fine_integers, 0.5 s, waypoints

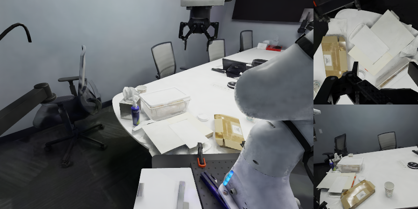R 393 102 525, -9 1 -100, 36 93 -3, 82. Camera -267 304 670, 86 -5 -51, -6 -100 0
39296,10151,52477,-5666,-30018,164,8247

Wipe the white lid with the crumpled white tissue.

40051,14414,46774,-8000,-29972,-779,8112
